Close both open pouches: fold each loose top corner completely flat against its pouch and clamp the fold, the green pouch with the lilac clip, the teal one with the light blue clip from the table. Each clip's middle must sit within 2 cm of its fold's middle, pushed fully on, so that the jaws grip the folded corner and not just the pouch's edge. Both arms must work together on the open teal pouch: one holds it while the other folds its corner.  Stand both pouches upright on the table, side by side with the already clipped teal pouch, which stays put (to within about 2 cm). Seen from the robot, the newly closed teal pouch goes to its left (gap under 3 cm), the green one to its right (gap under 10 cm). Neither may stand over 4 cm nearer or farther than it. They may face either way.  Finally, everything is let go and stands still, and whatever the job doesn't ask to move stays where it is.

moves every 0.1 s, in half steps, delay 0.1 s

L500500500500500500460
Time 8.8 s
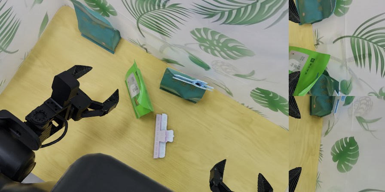C580 R567693241529560575593501462095e513618122 L477693299555558561576498435095e396622194

L500500500500500500460
L500500500500500500460
L500500500500500500460
L500500500500500500467
L500500500500500500478
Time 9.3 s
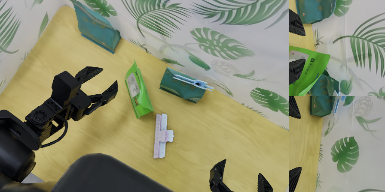C580 R567693241529560575593501462095e513618122 L477693299555558561576498435042e396622194

L500500500500500500488
hold
hold
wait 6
L504498502503502501500e499502503
L510494510506510503500e497508511
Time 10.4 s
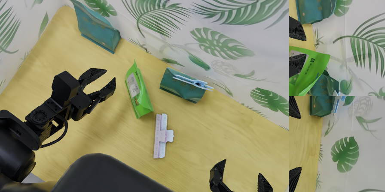C580 R567693241529560575593501462095e513618122 L477693300554558561575498434031e396623196

L522490518512520505500e496518521
L529484527518528508500e494526534
L535482533525536511500e491532544
L538482538528542516500e492538553
L535488540529548522500e493540564
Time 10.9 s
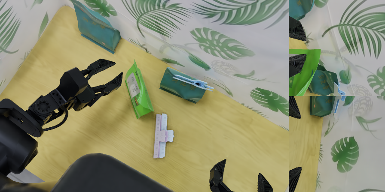C580 R567693241529560575593501462095e513618122 L485690305566554553553517417031e395628204

L529490543532550528500e494542573
L516498548532550535500e495538579
L500506553531550542500e496536585
L482508566530546547500e498532589
L463512577528540553500e499526591
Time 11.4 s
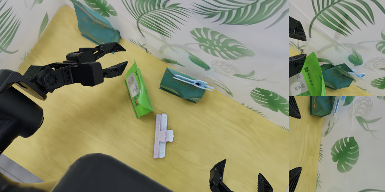C580 R567693241529560575593501462095e513618122 L487691314567564538505547412031e393636220

L444506588527534558500e499520591
L428500595526526561500e502514587
L416488602524516558500e503508581
L410478600520510555500e503504577
L409468594518504552500e503500570
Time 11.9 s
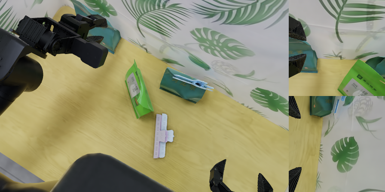C580 R567693241529560575593501462095e513618122 L466692337531586540453551428031e393640242

L415460584517498546500e503496561
L428462567512496537500e502496547
L447468549508496526500e502496536
L468478532506496515500e501498522
L487490514503498505500e501498509
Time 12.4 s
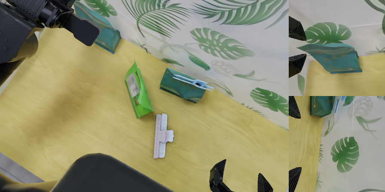C580 R567693241529560575593501462095e513618122 L450684352504587549441542431031e393640253

L498498504
hold
hold
hold
R481498523505490497500 L501518509497502502494
R460496546509480495500 L502538520493504504494
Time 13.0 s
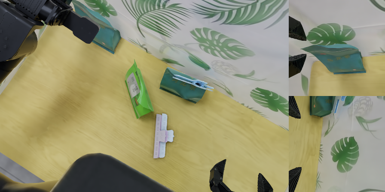C580 R566692242528558576593501464095e516619122 L449685353504587548441541431030e394639255

R457500546509482495500e563514494 L504536519494502506495
R459496549509482495500e571516496 L504526514496500505493
R449498552509476495500 L503524510497500502494
R459494549509480495500 L501520509497502502495
R459496549509480495460 L502522508
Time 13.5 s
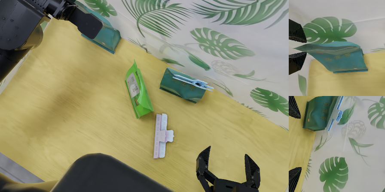C580 R555692254517552584598499481095e526623123 L449693356501590544439536430021e396640259

R455494554510478494460 L503522512497500502500
R459494549509480495460e537526520 L502522508
R459494549508480493460e536528523 L503510505498500501480
R455492554509478492464 L503504501498500501480
R459492549509480495474 L502502499500500500486
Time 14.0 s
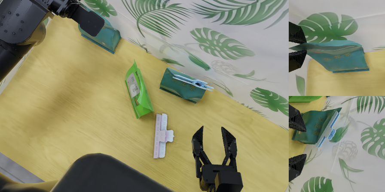C580 R544690266504545589600494499038e534630128 L449696358500590543438534429003e397640261

R459490549509480495486
R455490554509478492495
R461490548508480493500
R461490548508480493500 L502494499
R454490552508478493500 L502484499
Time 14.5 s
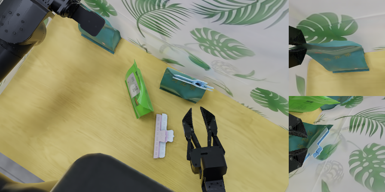C580 R534688278490539592598489515024e539637136 L449696358500590543438534429003e398640261

R460490546509480495500 L502482499
R463488547508480493500 L516470484
R457492550508478493500 L531460466
R463490547508480493500 L537466465
R466490545508480493500 L546482464
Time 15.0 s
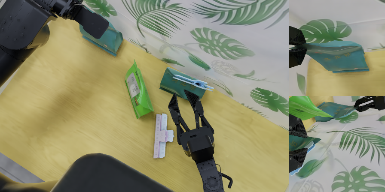C580 R523687289475534591593482532024e544643146 L454690353500590543438534429003e399642260

R461490548508478493500 L556492461
R463490547508480493500 L563494461
R463490547508480493500 L564494467
R461494548508478493500 L566496471
R466494545509478495500 L568498470e536514507
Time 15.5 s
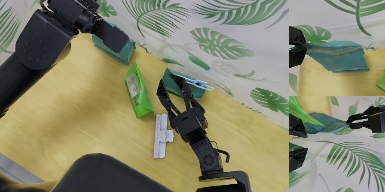C580 R513685299460531586584475548024e548648159 L467690343499590543438533429003e406646258

R469496546508478493500 L566498471e536514507
R469502546506476494500 L568500470502504499498
R469498543506478494500 L565502469
R482504533506482494500 L549508474499504498498
R486506524506484494500 L537512476499504498498
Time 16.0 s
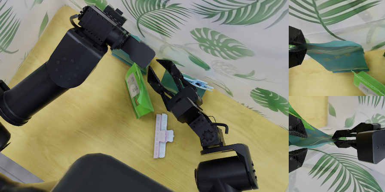C580 R505686308445528579572469562024e553650172 L482691336501590543437534430003e414650257

R492510518502486496500 L527512480500504500498
R493506516502488496500e524496534 L523510484
R494504513503490498500e524494530 L518508487502504499498
R497506511502492496500 L516506491
R500506507501494497500 L511504491
